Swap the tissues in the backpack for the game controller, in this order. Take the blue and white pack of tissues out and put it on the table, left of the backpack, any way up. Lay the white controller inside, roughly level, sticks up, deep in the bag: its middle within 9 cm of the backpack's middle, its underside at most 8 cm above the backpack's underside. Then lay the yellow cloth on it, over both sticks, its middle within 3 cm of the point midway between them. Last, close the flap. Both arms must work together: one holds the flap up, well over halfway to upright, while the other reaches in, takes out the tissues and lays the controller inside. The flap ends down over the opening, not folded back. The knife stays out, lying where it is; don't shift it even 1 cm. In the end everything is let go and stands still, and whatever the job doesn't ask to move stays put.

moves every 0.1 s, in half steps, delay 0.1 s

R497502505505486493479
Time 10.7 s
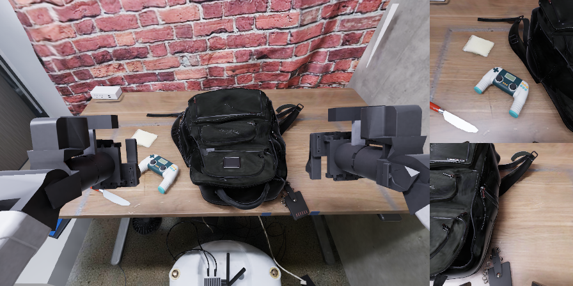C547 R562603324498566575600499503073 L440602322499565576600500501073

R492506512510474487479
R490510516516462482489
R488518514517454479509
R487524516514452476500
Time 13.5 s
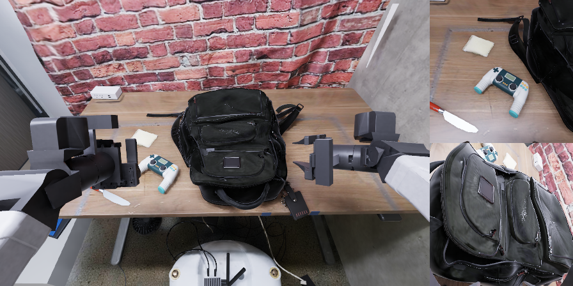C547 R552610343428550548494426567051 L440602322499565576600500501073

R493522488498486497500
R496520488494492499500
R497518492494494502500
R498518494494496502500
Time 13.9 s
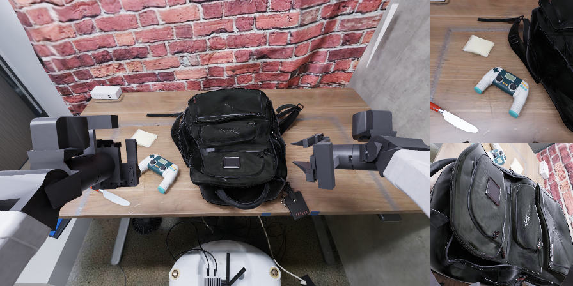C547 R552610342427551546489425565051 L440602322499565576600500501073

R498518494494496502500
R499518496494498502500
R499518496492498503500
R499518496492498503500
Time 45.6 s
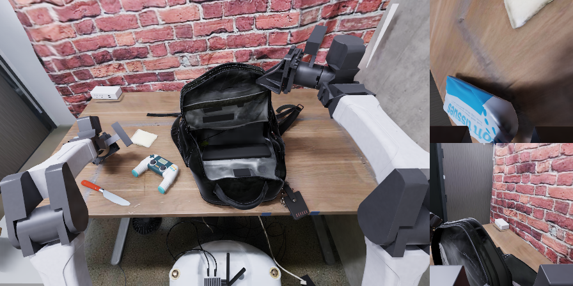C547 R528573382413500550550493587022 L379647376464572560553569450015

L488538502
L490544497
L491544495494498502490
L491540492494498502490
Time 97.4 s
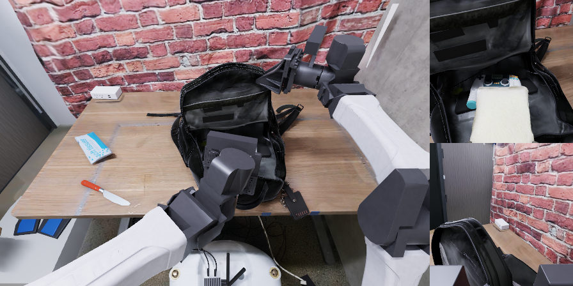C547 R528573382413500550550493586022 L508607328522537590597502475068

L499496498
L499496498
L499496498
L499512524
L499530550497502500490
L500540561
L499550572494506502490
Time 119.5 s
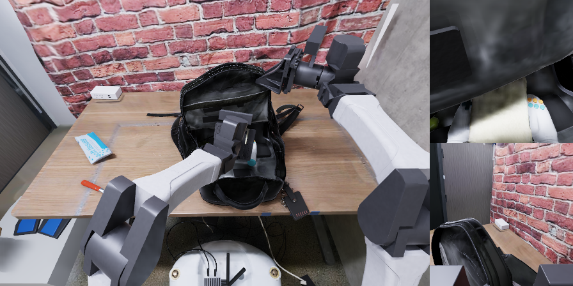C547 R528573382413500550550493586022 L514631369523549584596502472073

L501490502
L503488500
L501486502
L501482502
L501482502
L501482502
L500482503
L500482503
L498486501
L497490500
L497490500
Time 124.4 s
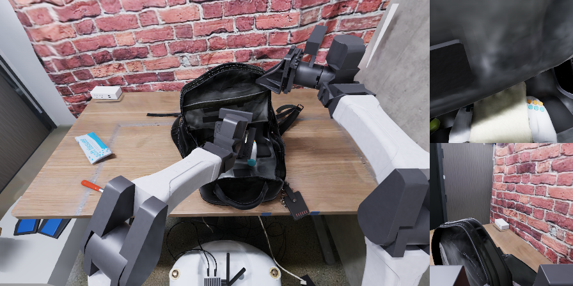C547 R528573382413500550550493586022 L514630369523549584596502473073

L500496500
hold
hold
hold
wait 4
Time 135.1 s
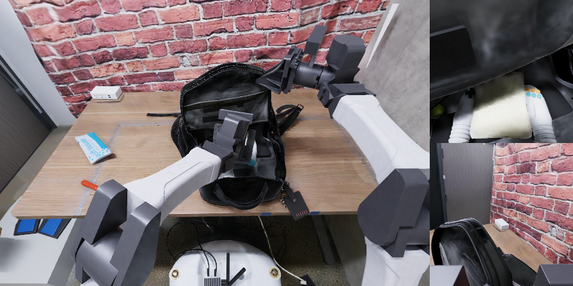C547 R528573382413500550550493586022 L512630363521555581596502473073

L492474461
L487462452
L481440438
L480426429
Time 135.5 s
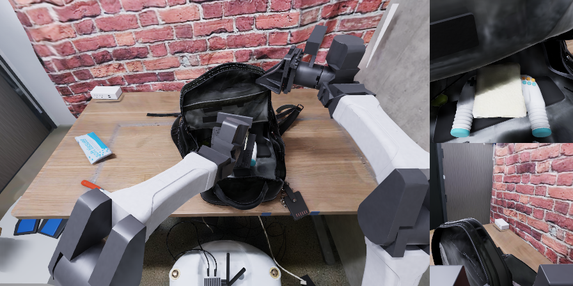C547 R528573382413500550550493586022 L510625355522554581596502472073

L476420425
L473424422
L458446428495500504500
L446470433492504506500
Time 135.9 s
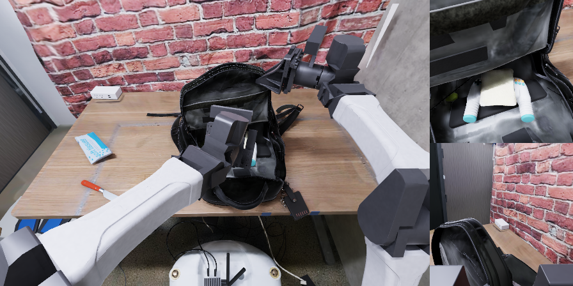C547 R528573382413500550550493586022 L508607343525550583596500472073

L446492446491504507500
L440504453491512507500
L430508461491518507500
L422508460492524506500
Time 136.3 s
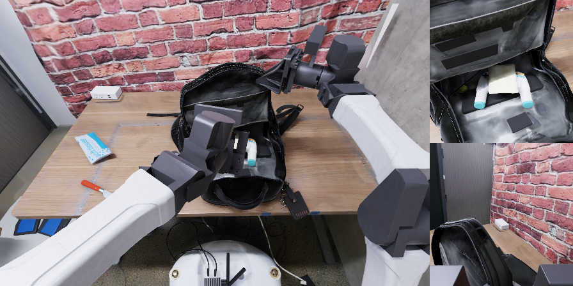C547 R528573382413500550550493586022 L498603334526552581595500469073

L446506471495522507500
L452504469497526505500
L451506467497530505500
L442510459494532505500
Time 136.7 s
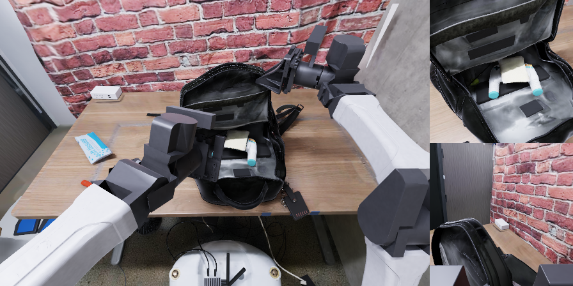C547 R528573382413500550550493586022 L487601329533552579592500462073

L449506469494526505500
L464504470495526504500
L474512474495526504500
L474516474494526505500
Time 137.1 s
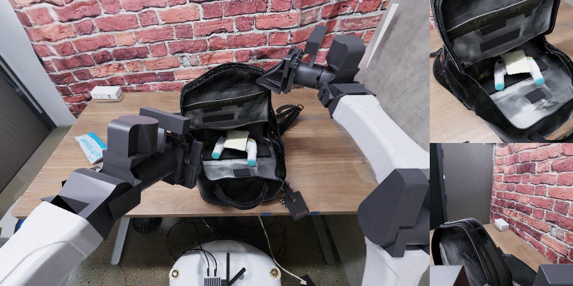C547 R528573382413500550550493586022 L478599325538552576589500455073

L473516478494522505500
L481512482495520504500
L488512484495518504500
L490514487495516504500
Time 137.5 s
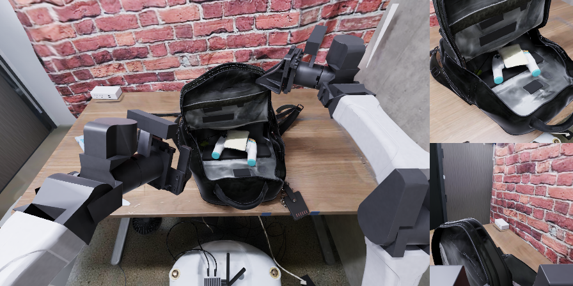C547 R528573382413500550550493586022 L473599322543553573586500450073

L488514489497514502500
L487512490497512502500
L487510490497510502500
L492510493497510502500
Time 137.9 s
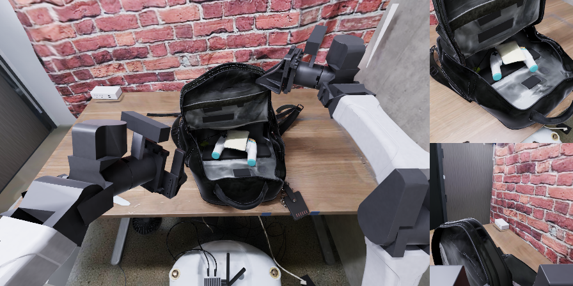C547 R528573382413500550550493586022 L471599320545554571585500447073

L496510495497508502500
L499510498498508501500
L500508500498506501500
L500508503
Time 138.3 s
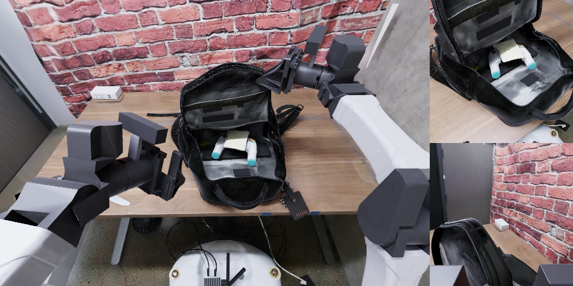C547 R528573382413500550550493586022 L470599320546554570584500445073

L500510503
L500510503
L500510503
L500510503
L500510503
L500510503
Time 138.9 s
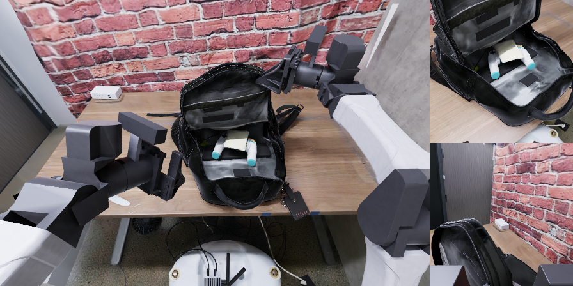C547 R528573382413500550550493586022 L470599319547554570583500445073

L500510503
L500510503
L500510503
L500510503
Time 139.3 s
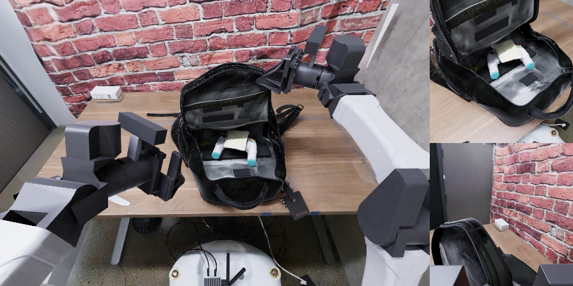C547 R528573382413500550550493586022 L470599320547554569583500444073

L500508503
L500506503
L500506503
L500506503
L500506503
L500506503
L500506503
L500504503
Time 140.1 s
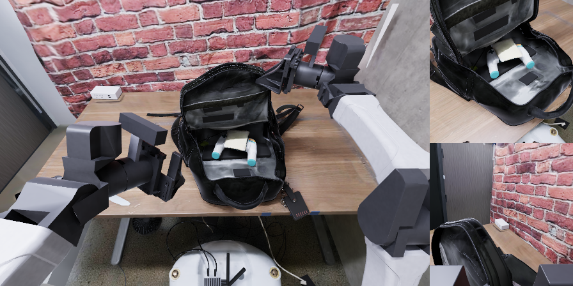C547 R528573382413500550550493586022 L470600320547555569583500444073

hold
hold
hold
hold
R501520479504500499500
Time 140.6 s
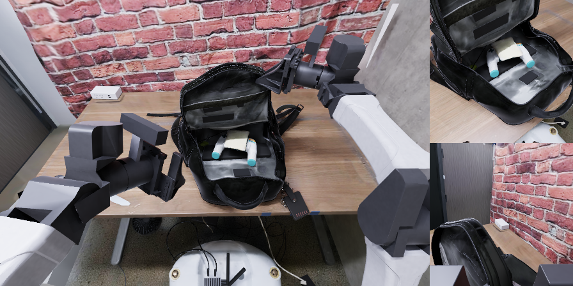C547 R528573382413500550550493586022 L470600320547555569583500444073

R504542456508500497500
R505540458506500495500
R506542459509500495500
R507542461513500494500
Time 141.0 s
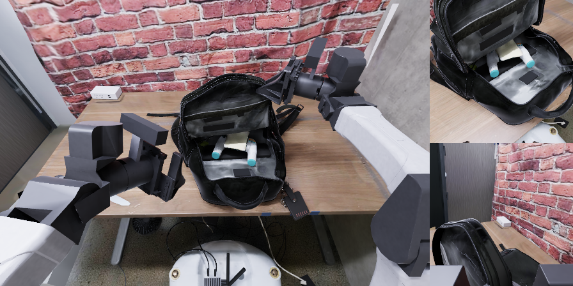C547 R528578376413500550549490586022 L470600320547555569583500444073

R509552450517498492500
R509550454520498489500
R508532471518498491500
R508526478518496491500
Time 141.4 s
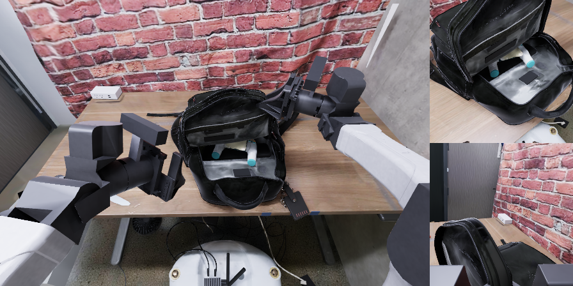C547 R528586368413500549549483586021 L470600320547555569583500444073

R509524480518496491500
R510526477515498490500
R510528477514498492500
R510520484511498494500
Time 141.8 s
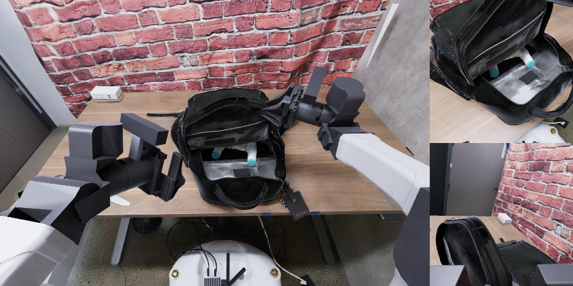C547 R528589366412499548547475585020 L470600320547555569583500444073

R510520487511498494500
R510522487508498494500
R510524484506498495500
R510524484506498495500
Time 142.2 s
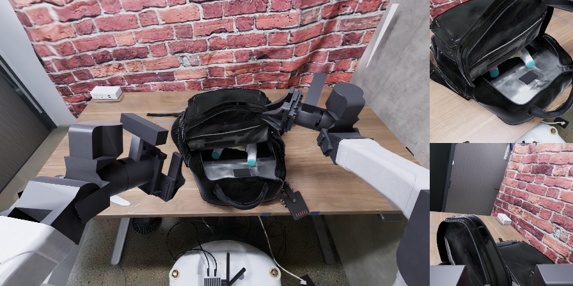C547 R528591365412499547545469584020 L470600320547555569583500444073

R510526484506498495500
R512526483505498493500
R512522486
R513518490
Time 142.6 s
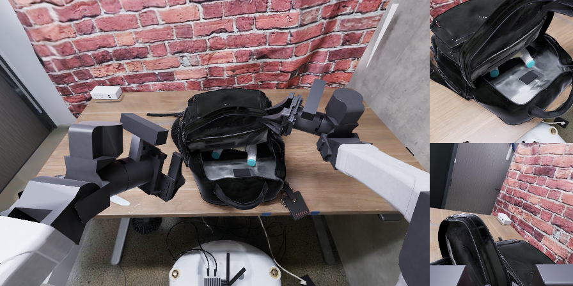C547 R528592363411499546544465583020 L470600320547555569583500444073

R512516493
R512516493
R512516493
R512516493
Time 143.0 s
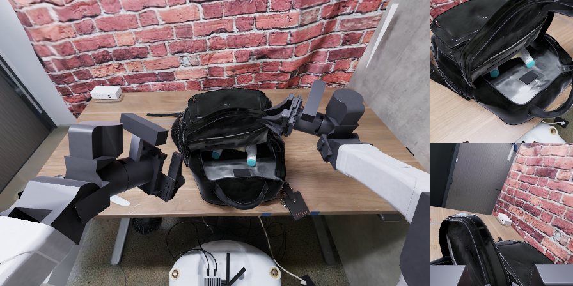C547 R528592363411498546543464583019 L470600320547555569583500444073

R512516493
R512518493
R512516496494502499508
R510516500
R510514500
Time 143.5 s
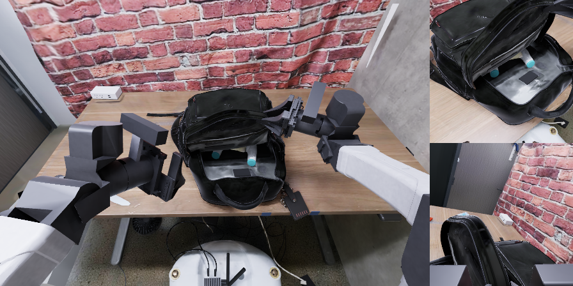C547 R528593362411499545543464583018 L470600320547555569583500444073

R511514501
R511512501
R510512503
R508512501
R508512501
R511512501
R511512501
R511512501
R510512503
R510512503
R508512501
R508510501
R508510501
R508510501
R508510501
R507514499
R507518499497502500500
R507520499
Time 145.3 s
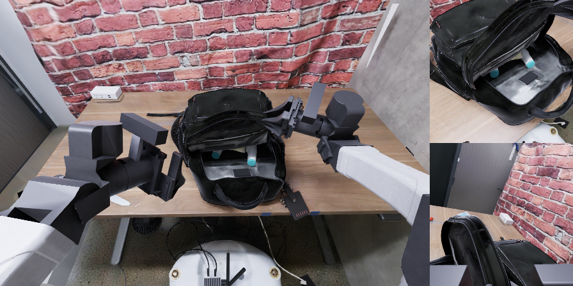C547 R528594361411499545543464583018 L470600320547555569583500444073

R507518499
R507516499502502499500
R507518499
R508518501
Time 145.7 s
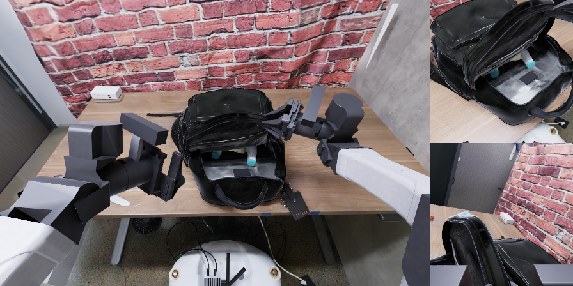C547 R528595361411499545542463583018 L470600320547555569583500444073

R507516502
R508516504
R508516504
R508516504
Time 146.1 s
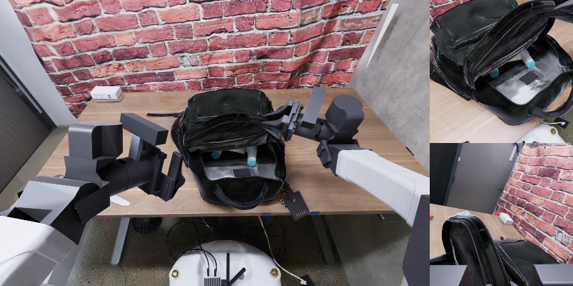C547 R528595361411499545542462582018 L470600320547555569583500444073

R508516504
R508516504
R508516504
R505514503
R505514503
R507514505
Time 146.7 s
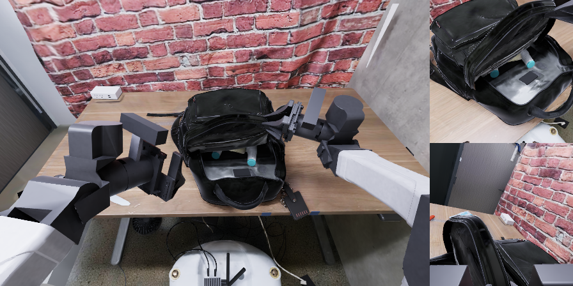C547 R528595360410499544541462583018 L470600320547555569583500444073

R507514505
R507514505
R507512505
R507514505
R505512503
R507514505
R507512505
R507512505
R507512505
R507512505
R507512505
R505512503
R504512505
R504512505
R502510506
R501508504
R507514492509498493518
R511520478523494484518
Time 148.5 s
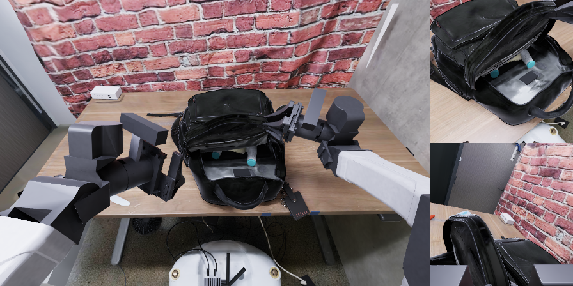C547 R528596360411499545542461582025 L470600320547555569583500444073

R514522466535490477511
R510508458544484472500
R506498457550482470500
R507498454553484468500
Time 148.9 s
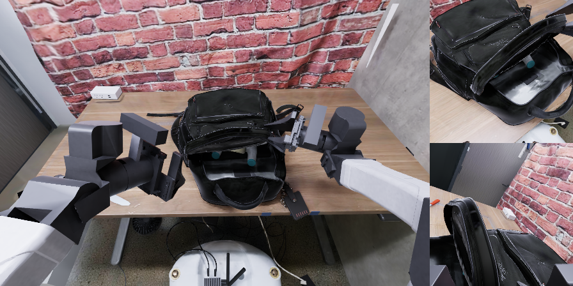C547 R532602356409503541533445577036 L470600320547555569583500444073

R510518448548490464500
R511534443543496458500
R514546448539500456500
R518554452536502456500
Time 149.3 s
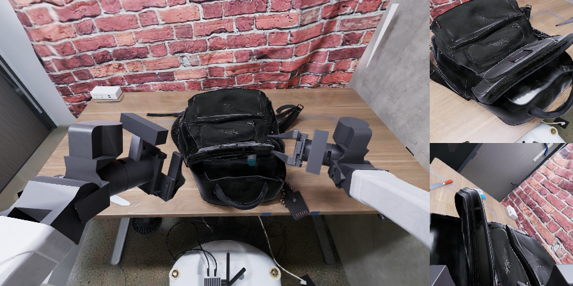C547 R534608347409512540518426565036 L470600320547555569583500444073

R527556463529504459500
R535556470523506464500
R554526472516504475500
R569496468512502483500
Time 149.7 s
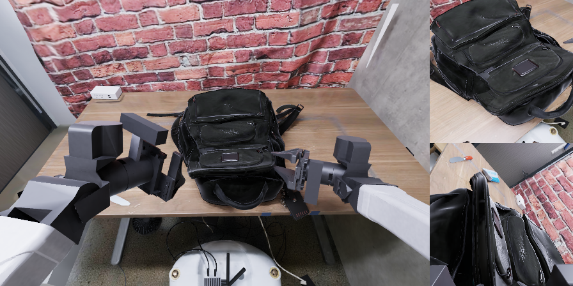C547 R539618340413524543506419558036 L470600320547555569583500444073

R553476476511500491500
R542452472502502496500
R535436470492508499500
R541416468482518499500
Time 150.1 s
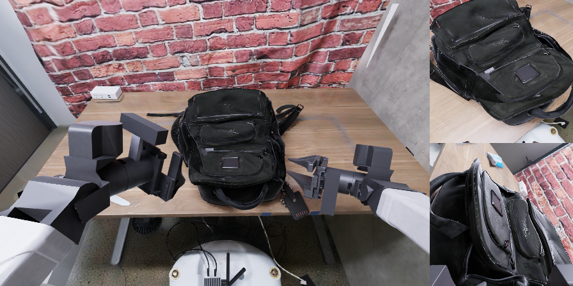C547 R550617336417529548505419558036 L470600320547555569583500444073

R552408466473526498500
R533436474476520499500
R513472482480512501500
R498504484481504502500
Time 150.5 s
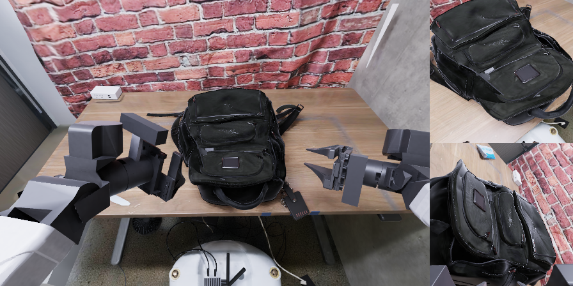C547 R557604333423533555510421561036 L470600320547555569583500444073

R495510491485502504500
R495500497491502502500
R496494501
R497494502
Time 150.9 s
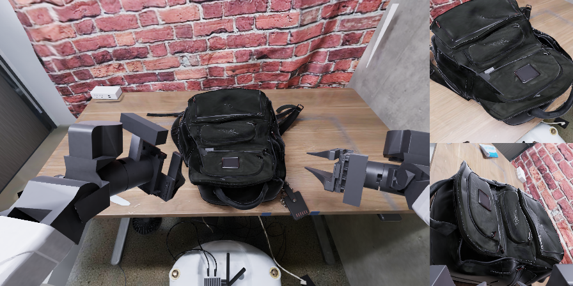C547 R557606332424535554511425565036 L470600320547555569583500444073

R494492502
R494492502
R494492502
R494490502
R494490502
R494490502
R494490502
R494490502
R494490502
R494490502
R494490502
R494490502
R497490502
R497490502
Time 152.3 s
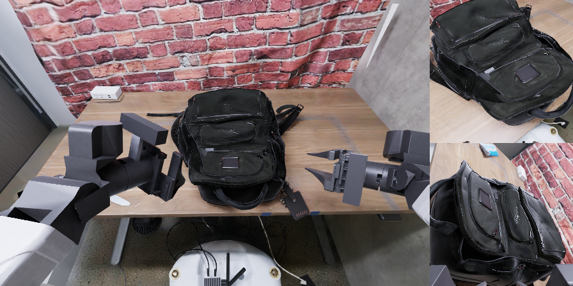C547 R557606332424536554512426566036 L470600320547555569583500444073

R497490502
R495490504
R495490504
R498490504
R498488504
R498488504
R495488504
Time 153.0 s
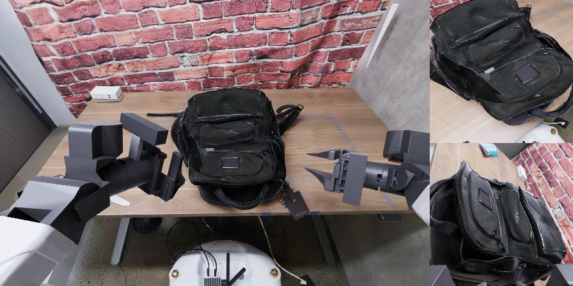C547 R557606332424536554512426566036 L470600320547555569583500444073

R495488504
R497488505
R498488504
R498488504
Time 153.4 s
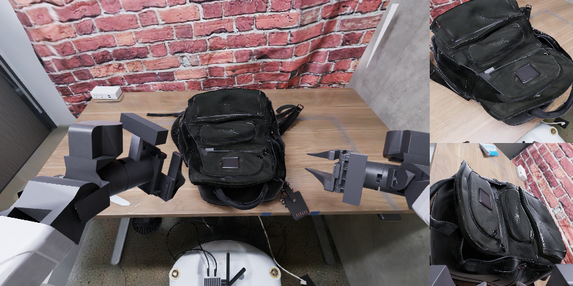C547 R557606332424536554512426566036 L470600320547555569583500444073

R498488504
R495488504
R495488504
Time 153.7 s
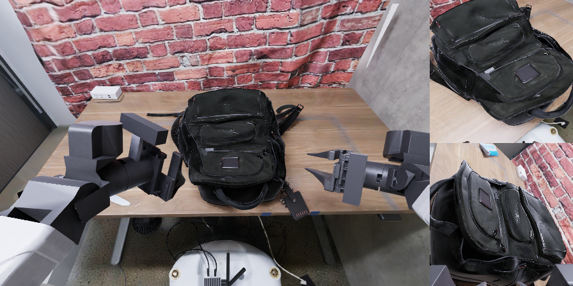C547 R557606332424536554512426566036 L470600320547555569583500444073

done
